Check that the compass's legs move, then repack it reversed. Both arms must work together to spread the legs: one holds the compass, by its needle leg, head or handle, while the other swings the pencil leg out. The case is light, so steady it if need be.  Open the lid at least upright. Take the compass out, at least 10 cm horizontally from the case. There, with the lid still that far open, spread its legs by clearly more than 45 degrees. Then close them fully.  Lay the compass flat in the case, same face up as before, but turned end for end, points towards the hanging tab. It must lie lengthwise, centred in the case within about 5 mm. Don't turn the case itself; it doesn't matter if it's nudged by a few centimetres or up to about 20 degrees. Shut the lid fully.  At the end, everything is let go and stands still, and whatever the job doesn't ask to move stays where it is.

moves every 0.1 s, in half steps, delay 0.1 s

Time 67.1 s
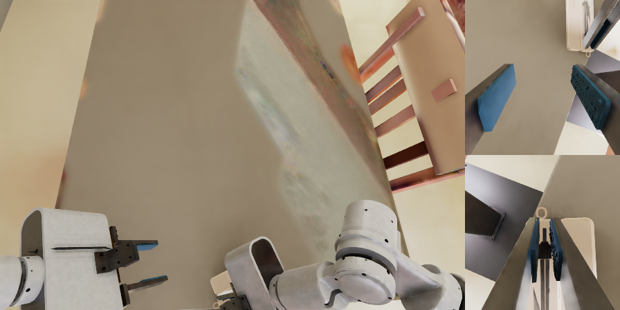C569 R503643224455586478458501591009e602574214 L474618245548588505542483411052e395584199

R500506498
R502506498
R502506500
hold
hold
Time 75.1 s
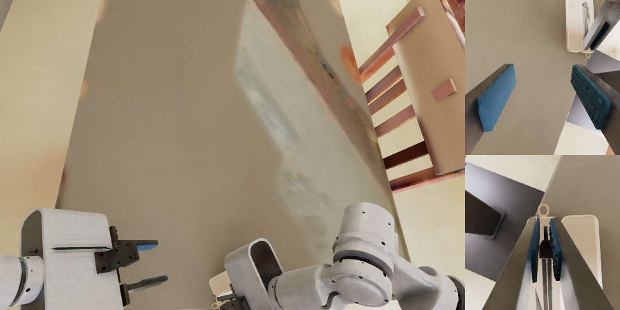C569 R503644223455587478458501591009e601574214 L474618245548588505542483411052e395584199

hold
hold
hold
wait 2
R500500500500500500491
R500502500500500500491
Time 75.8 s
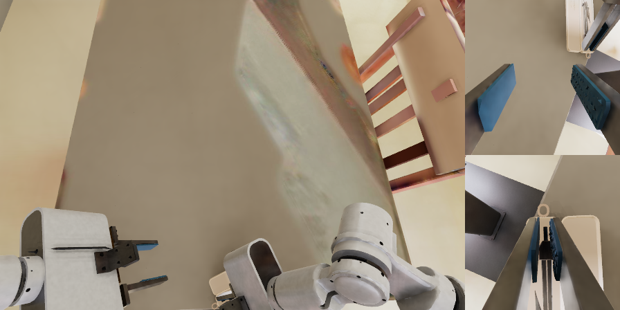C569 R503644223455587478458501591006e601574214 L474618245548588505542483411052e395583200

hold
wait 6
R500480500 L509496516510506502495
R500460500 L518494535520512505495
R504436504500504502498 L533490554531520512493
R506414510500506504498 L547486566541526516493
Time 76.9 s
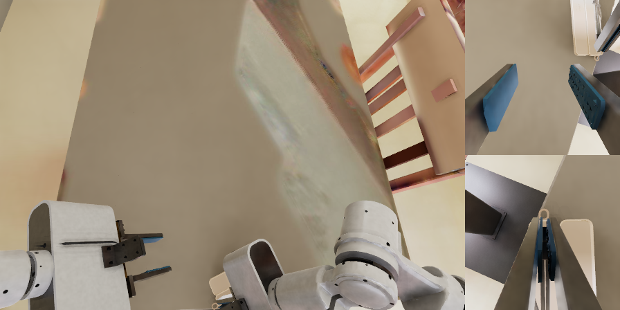C569 R503639223455587478458501591003e603573215 L477617250546588511536493407046e397582201

R522424547495528518498 L559482571547528516493
R538440582493550530498 L563482571549528518493
R549454596492556532498 L567480565551530518493
R547458596492556534498 L569480559551532518494e560510499
R545458612490558534498e574544457 L566482549549530518500e561524489
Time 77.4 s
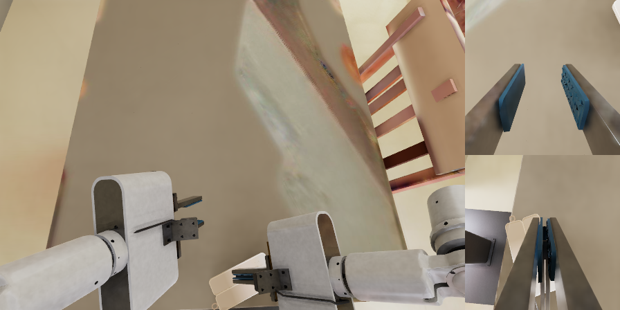C569 R510621240433574495493501600003e622574214 L493612268538584540506540409033e408577207

R540458626490556532498e548540460 L566484539547528516500
R540458626490556534498 L562482535549530518500
R542456624492556534498 L559482533551532518500e527528481
R544458620492556534498 L553482527551532518500e523540471
R547458614490556532498 L547484520549528516500
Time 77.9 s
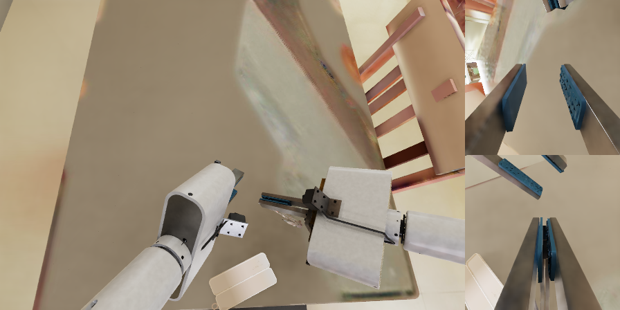C569 R521609273419550530543515589003e635584204 L510607279540565564473575440031e418582204

R547454604492556532498 L539484518549528518500
R546456592494554532498e485536471 L537484512549530518500
R546460578492552532498e471544469 L530484505549530518500
R545460568493552530498 L522484503547530518500
R542466550495546526498 L516484497547530516500
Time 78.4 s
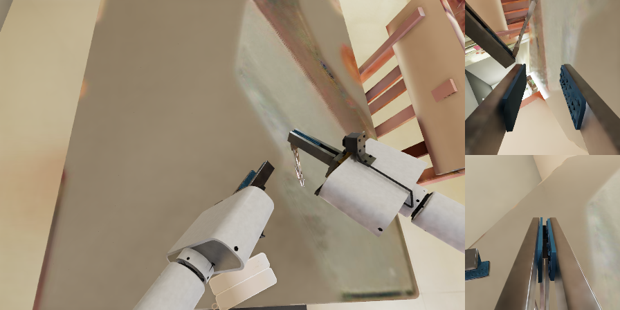C569 R532599297430533564572537559003e634591198 L520602282550542576450585486031e418591197

R538468538497540524498 L510484490549530518500e464532466
R535476524495534520498 L505488482549530518500e462530464
R531478514495528516498 L503486474549530518500
R526484505497522512498 L509490476541526516500
R524488499498518510498 L519496479533520512500
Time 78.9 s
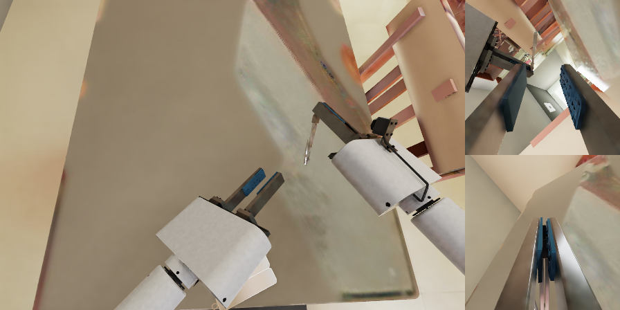C569 R543590307453523585578556527003e617603189 L523597277568515571440567543031e409598189

R512494497498508506498 L536502510518510507500e541518482
L546508540e570504497
L542502536
L535502526
L517500515
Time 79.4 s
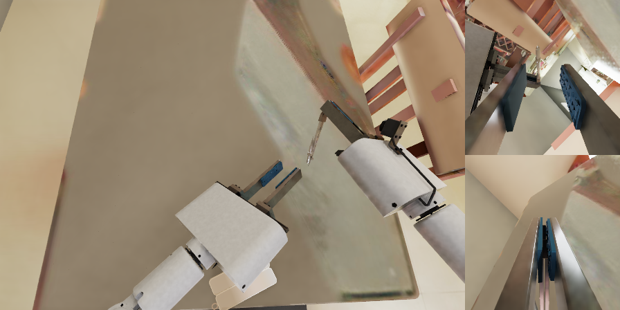C569 R545589306457523588578559522003e612605186 L532599282572511568440560554031e417600187

L504498502
hold
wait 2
L512500509502502500500
L523500517
L529500521502502502500
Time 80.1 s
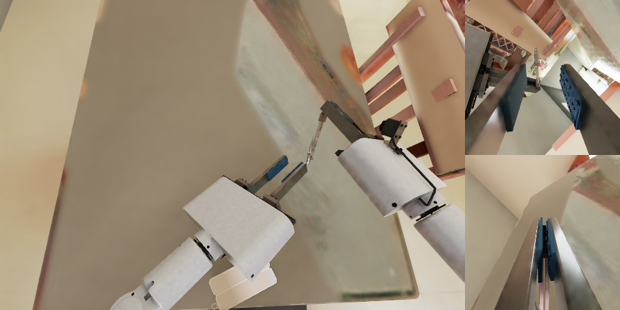C569 R545589306457523588577559522003e612605186 L535600284573511568440559554031e422599187

L529500521
L525500519
L519500515
L510500508
hold
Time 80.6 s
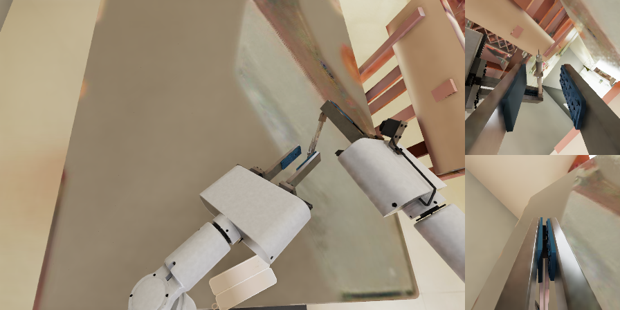C569 R545589306457523588577559522003e612605186 L541600289573511567440558555031e431596189

hold
hold
L500498500500500500495
L500500500500500500495
L500500500500500500493e506504494
L500500500500500500493
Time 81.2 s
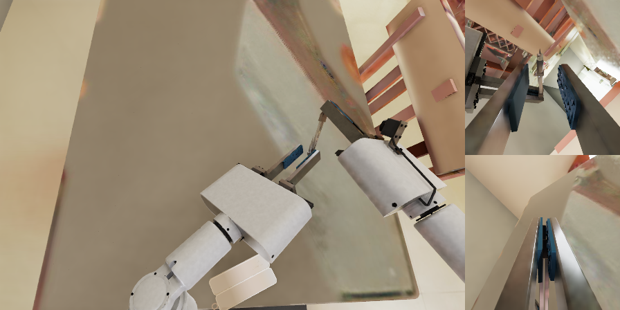C569 R545589306457523588577559522003e612605186 L541599289573510567440557556025e431596189

L502500498498500498493
L500500500500500498493
L500500500500500500493
L500500500500500500494
L500500500500500500495
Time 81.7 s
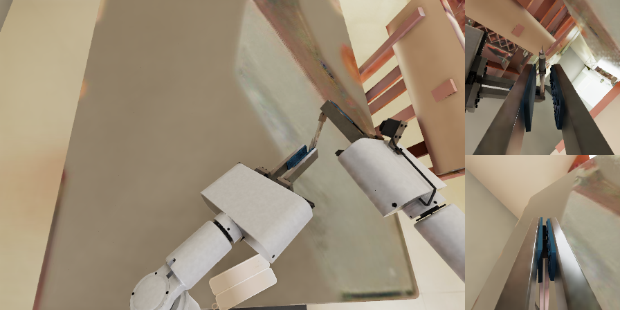C569 R545589306457523588577559522003e612605186 L541599289573510567441558556011e432597188

L500500500500500500495
L500500500500500500495
L500500500500500500495
L500502500500500500495
L500502500500500500495
L500500500500500500506
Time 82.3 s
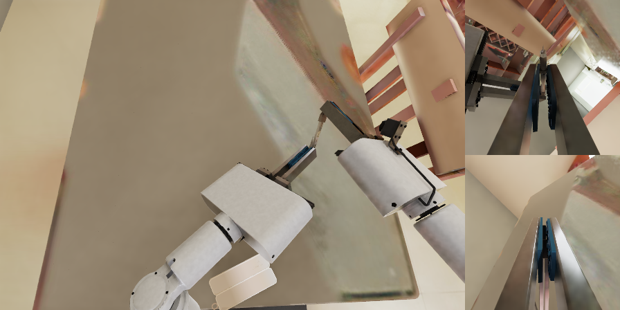C569 R545589306457523588578559522003e612605186 L541599289573510567441558556006e432597188

hold
hold
hold
L488488499500500500508
L476476499
L470470503
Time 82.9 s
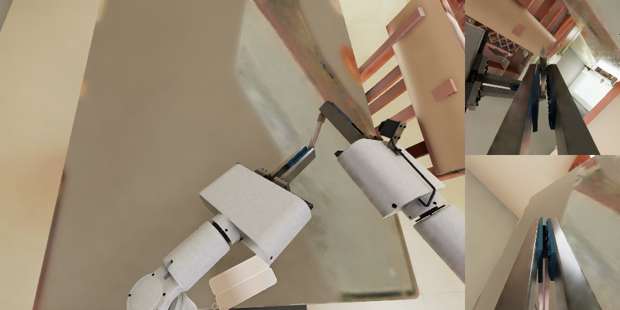C569 R544588306457522587577560523003e612605186 L540598289573510567441558556006e430596189

L472468507
L475466511
L479466513
L485464519
L487466523
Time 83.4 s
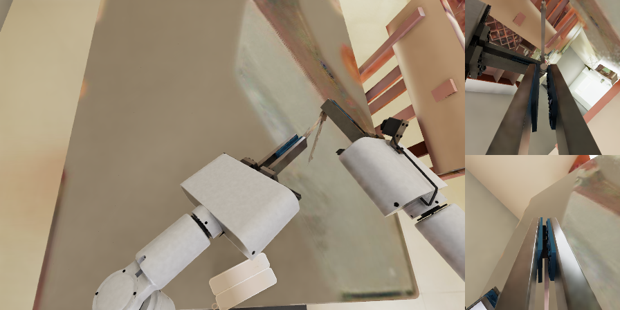C569 R545588306457522588577560523003e612604186 L534589291574510567441558556006e420591196

L491468526
L495474524
L499484514500498500508e506492506
L500496504
hold
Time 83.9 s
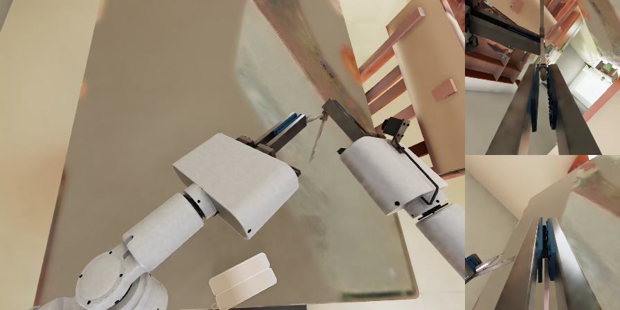C569 R546588307458522588577560522003e612604186 L532582296573510567440557556006e418586201

hold
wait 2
L500512490
L503524478
L507530476
L511532477
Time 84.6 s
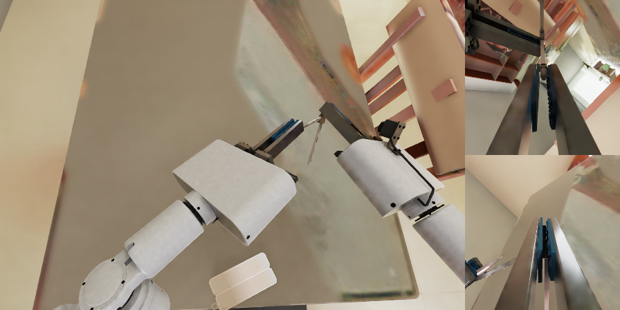C569 R545590306457523587577559522003e612605186 L532585294572510568440558555006e419589198

L515534481
L519536483
L523534489
L524534491
L526530497
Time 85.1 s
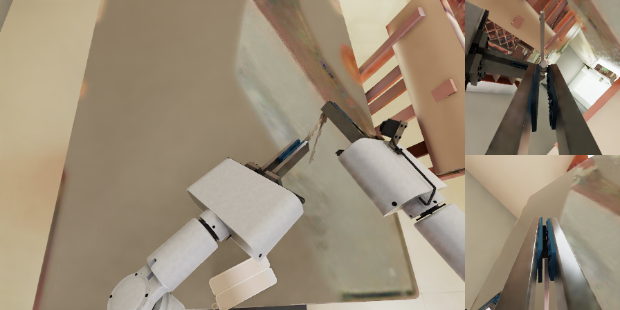C569 R546589307458523588578559522003e612605186 L537594290573510568440558556007e426595191

L532528500
L530524503
L526520505
L514510503
L504502500
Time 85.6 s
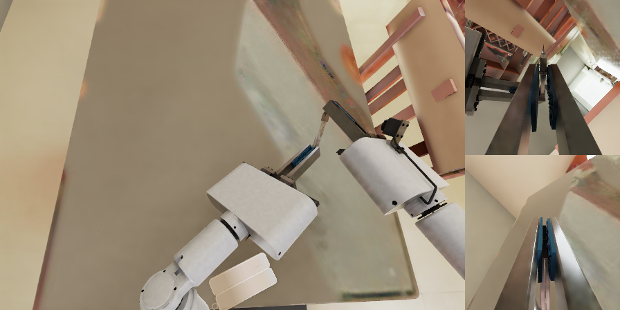C569 R547589307458523588579558522003e612605186 L543600290573510568441558556007e437597186

L496498498
L492496498
L496498498
hold
hold
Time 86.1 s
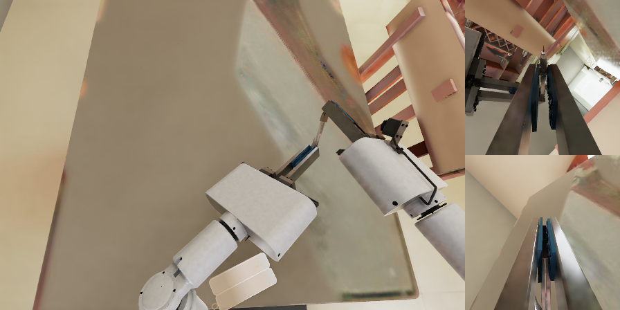C569 R546589307458523588578559522003e612605186 L543600290573510568440558556006e436597186

hold
R500500502500500500532
R500500500500500500532
R502502500500500500524
R502502500500500500510
hold
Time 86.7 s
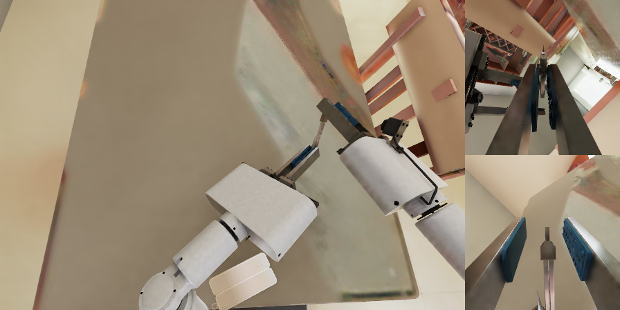C569 R546589307458523588577560522034e613604187 L543600290573510568440558556006e436597186

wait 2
R500504498488492495500
R500504494478482491500
R502500490465472488500
R503504484451464486500
R504500490451462484500
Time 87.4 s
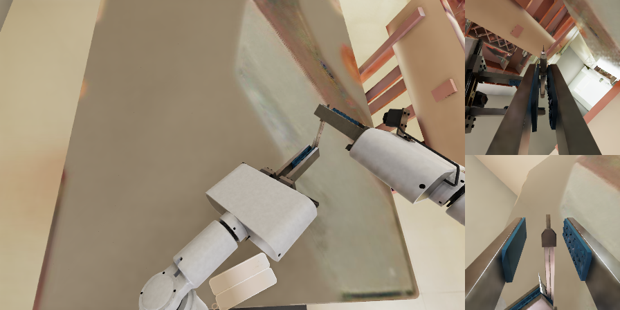C569 R545590304448539576577560522034e619597197 L543600290573510568440558556006e436597186

R500502490451462486500
R496500490459468488500
R494498492466474490500
R494500496474480493500
R496498498482486495500
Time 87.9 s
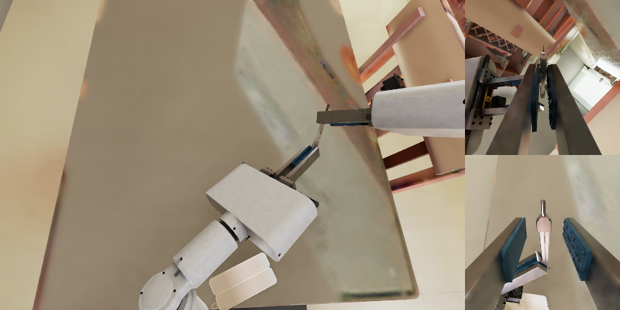C569 R545593301438571534578559520034e618567219 L543600290573510568440558556006e436597186

R498500498492494498500
hold
hold
hold
hold
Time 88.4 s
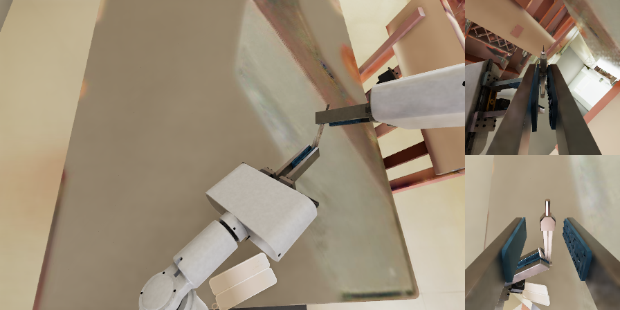C569 R545592301437574525578559521034e615560223 L543600290573510568440558556006e436597186

R500504500500498498500
R498506502502496498500
R498506502
R500506502
hold
hold
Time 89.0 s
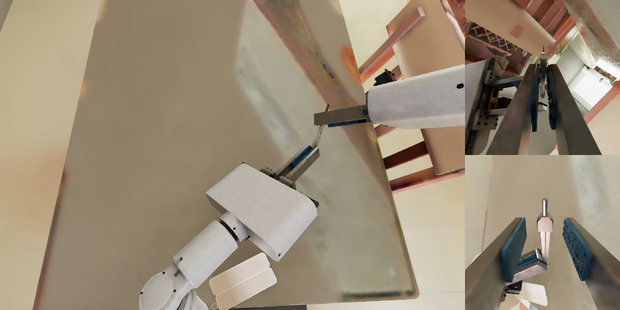C569 R544594301437574524578558522034e615559223 L543600290573510568440558556006e436597186

hold
hold
R498500500502500498466
R500500500500500498466
R500500500500500500477
R500498500500500500487
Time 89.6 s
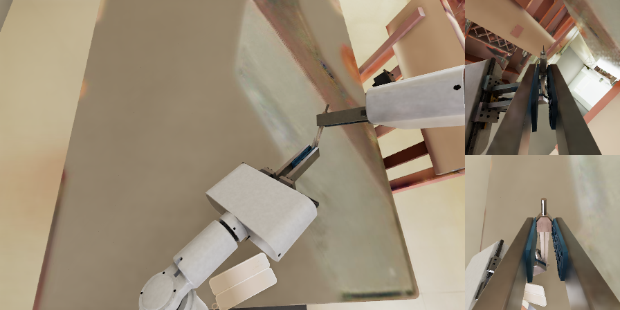C569 R544594301438575524578558523013e615559223 L543600290573510568440558556006e436597186

R500500500500500500488
R500500500500500500488
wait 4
L500500500500500500514
L500500500500500500514
L500500500500500500507
hold
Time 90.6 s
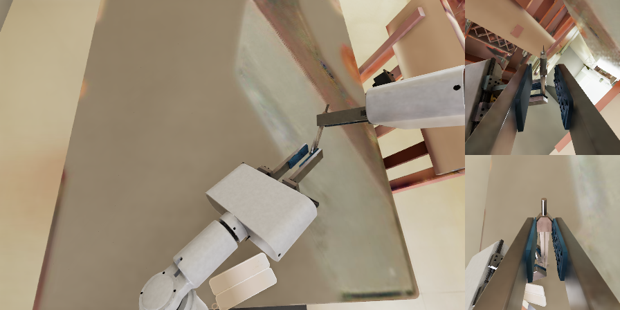C569 R544594301438575524578558523013e615559223 L543600290573510568440558555020e435597186

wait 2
L481498483
L462494466
L440494449488494495500
L425496434476486491500
L446504453463476484500
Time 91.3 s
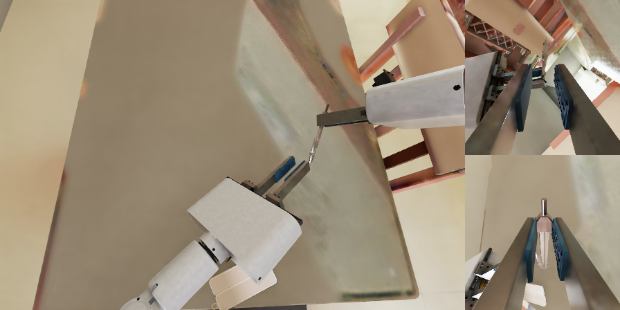C569 R544594301438575524578558523013e615559223 L534598281571512570440563550020e425601185

L467508474449470480500
L488506493445468479500
L500506504447468479500e591490486
L500500498447468477500e593484490
L496502490447468477500
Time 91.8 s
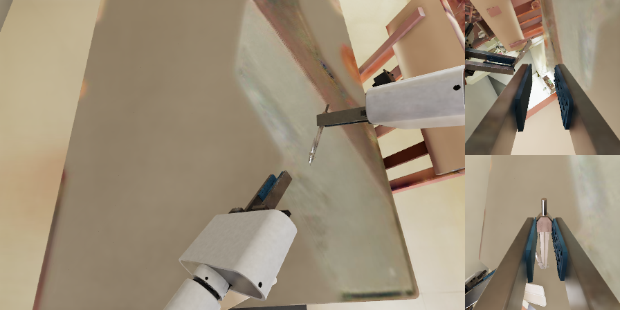C569 R544594301438575524578558523013e615560223 L527599277554535577447585498020e433602181

L489500485447468477500
L483498479447466475500e515452555
R493508480492508500490 L473498477447468479500e495448568
R488518459484518497490 L467498474449470482500
R479530433474530493490 L466500466449468478500
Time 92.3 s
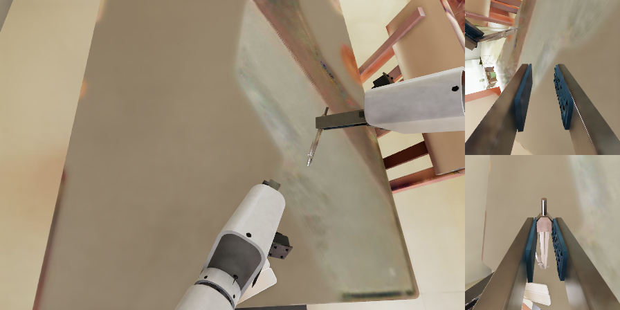C569 R543595299439576524579558516013e614561222 L522601272541563566476577442020e443592189

R470538410464538490490 L460498464447468477500e488460543
R465542400463540488490 L454500464447468479500e484462541
R465542398461542488490 L450498464447468479500
R465542398460542490490 L450500458449470478500
R467542398460542490490 L448498455449468478500e479488517
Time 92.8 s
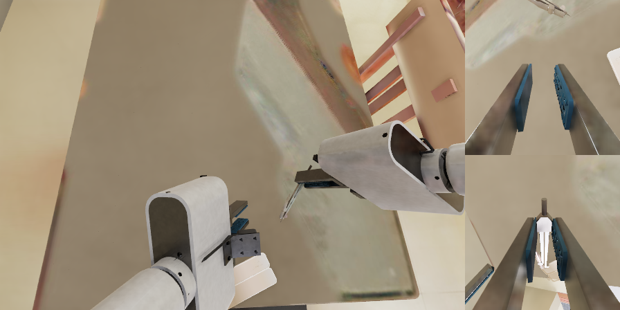C569 R535605274455588516581548465013e608570218 L509601263539582542514540409020e441584197

R463542396460542490490 L446500451447468479500e471490519
R463540394460544490490 L444500451447470479500
R463540394460544490490 L464540450461478484500
R463542396458542490490 L486580451475486489500e454558466
R466550406462538490490 L498592454486492493500e440560465
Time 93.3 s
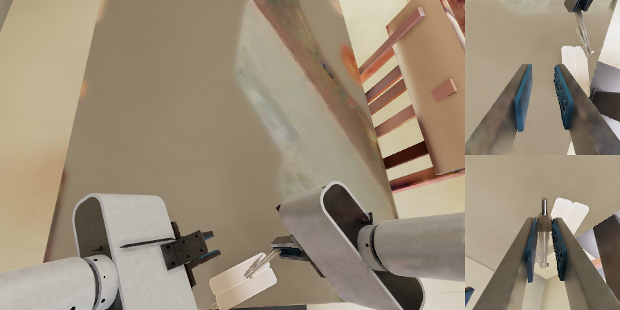C569 R527615249465594499561522424013e595577212 L498604252546587518540498408020e438584198

R470558414468534490490 L500586462
R484566451482518495490 L498566468
R493572482494504500490 L496550468e453528480
R500558496 L499524482e452506504
R500542498 L498506496
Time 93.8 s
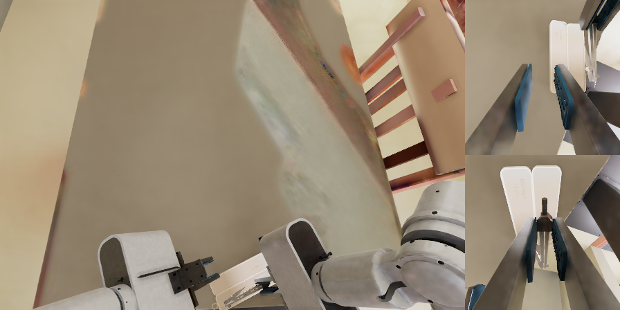C569 R521631232469594486542500409013e588586203 L497623242548586515544491410020e425597189

R500522500
R500506500
hold
hold
R502508502
R502516502500502500490
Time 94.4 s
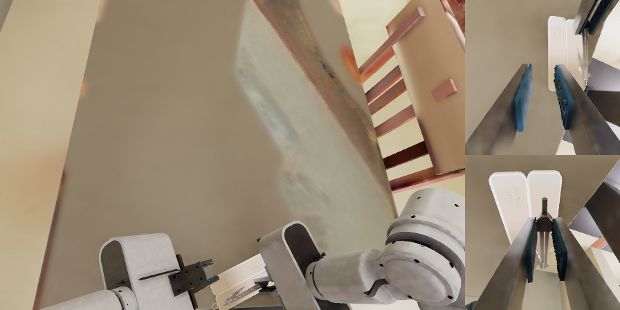C569 R521637232469594485542499409013e589589201 L497625240548587514543491410020e423597189

R502520502
R502520502
R502518502
R502516500
R500510500
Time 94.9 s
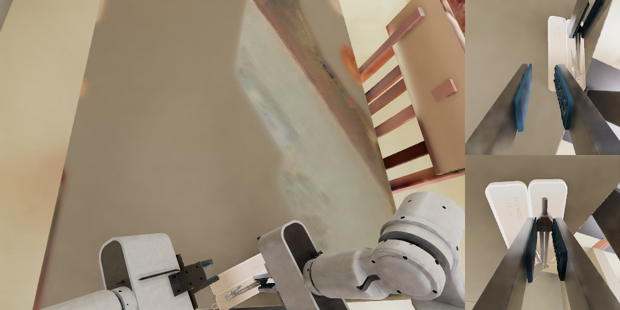C569 R521641233469594486541500409013e590590200 L497625240548587514543491410020e423597189

hold
hold
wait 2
R502502498
R502502498
hold
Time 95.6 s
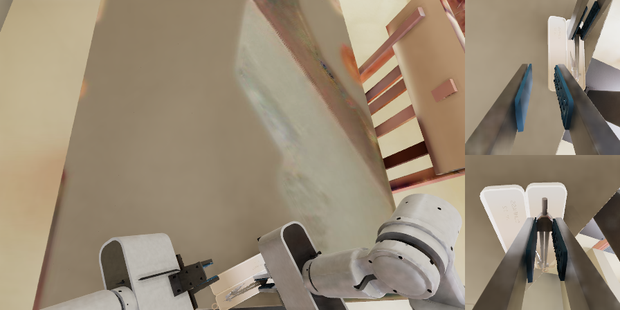C569 R521643232469594485541499409013e590591199 L497625240548587514543491410020e423597189

hold
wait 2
R500502498500500500514
R500500500500500500506
hold
hold
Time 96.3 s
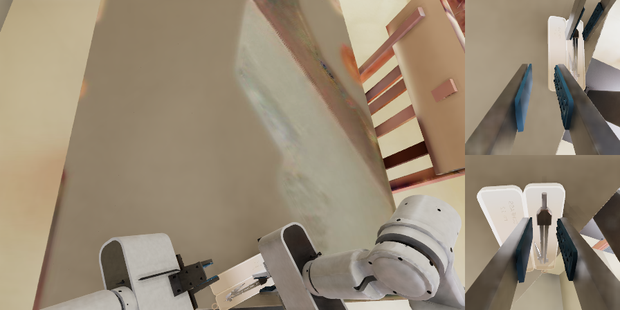C569 R522643232469594485541499409020e590591199 L497625240548587514543491410020e423597189

hold
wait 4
R500482500
R500462500
R500458500
R500462500
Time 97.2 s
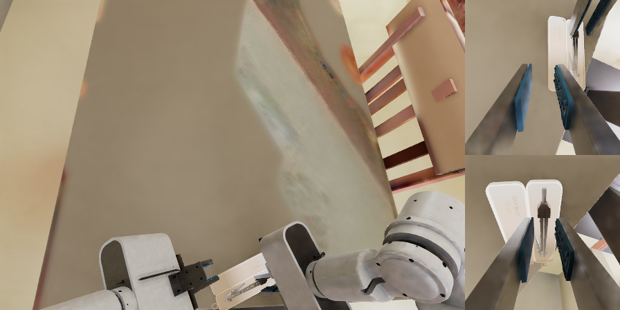C569 R522639232470594486542499409019e590590200 L497625240548587514543491410020e423597189

R500480500
R498494500
hold
hold
hold
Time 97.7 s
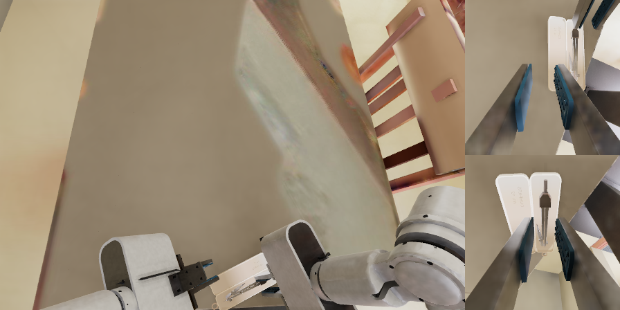C569 R522634232469594486542500409019e589588202 L497625240548587514543491410020e423597189

hold
R504502504508484496500 L508512490502500500540
R506502506518466493500 L517522479502500498540
R508502510529450489500 L521528473500500496539
R509504514535438488500 L523528473500500494526e477518481
R509504516535438488500 L523526473502498494513e475514485
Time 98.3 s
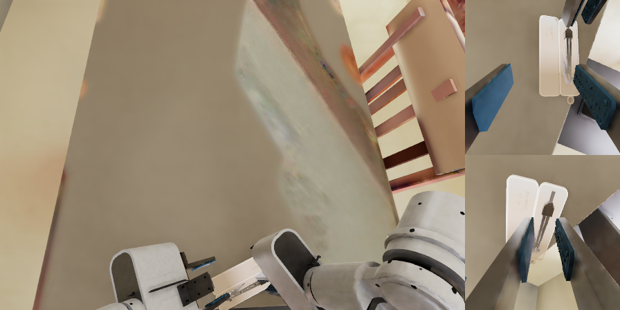C569 R523635234478597493567510426019e590585204 L501628237550585515543491410063e423600185

R509504516535438488500 L519526475
R507504516535438488500 L511514486
R507504514535438488500 L502504496
R509502514535436488500
R509502514533438488500
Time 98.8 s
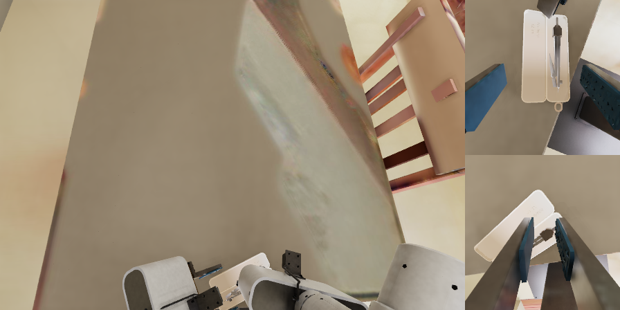C569 R525636237487598516597516483019e595582207 L504633232551584516543491410070e420603182

R507504516535438488500
R507504516535438488500
R505516518527452489500
R501526520518468493500
R497528516510484496500 Le490498506
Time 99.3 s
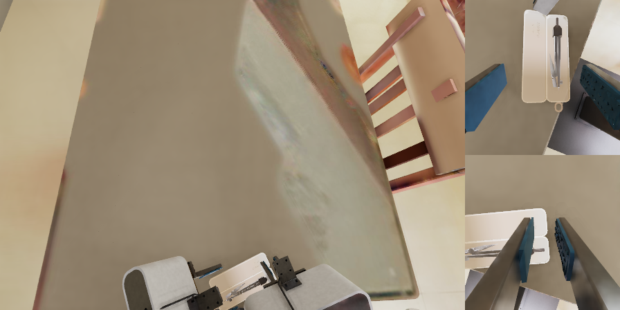C569 R526638242483592536593502537019e604581210 L504633233551584516543491410070e420603182

R498526510 Le490498506
R498514504
hold
hold
hold
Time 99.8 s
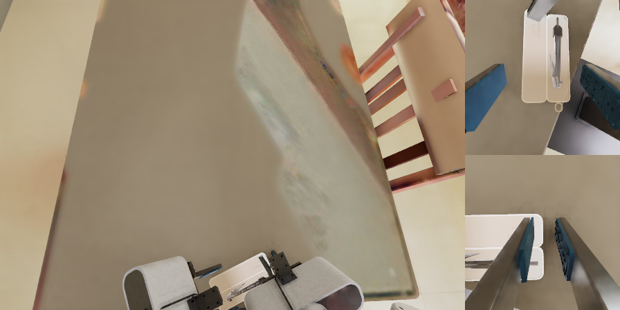C569 R526642244483591538591500541019e606583209 L504633233551584516544491411070e419603183

R498502502
R496506504
R496506502
R496504500
hold
hold
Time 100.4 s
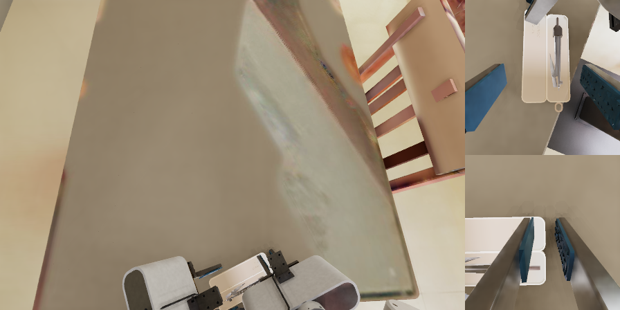C569 R525643245483591538591500541019e605583209 L504633233551584516544491411070e419603183

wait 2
R500500500500500500495
R500500500500500500495 L500500500500502498500
R500500500500500500495
R500500500500500500495
R500500500500500500495
